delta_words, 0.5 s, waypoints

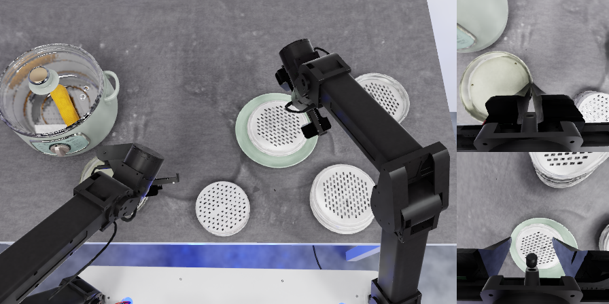R 146 805 436, 2 96 28, 41 25 -88, 86. L -205 818 267, -7 88 46, 99 1 12, 3. Camera 884, -2 93 37, 100 2 0

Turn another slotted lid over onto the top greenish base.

R right 76 up 4 near 13 tipnear 3 ccw 62 tipright 16 open 2 L right 116 up 19 away 25 tipnear 4 cw 30 tipleft 1 close 3
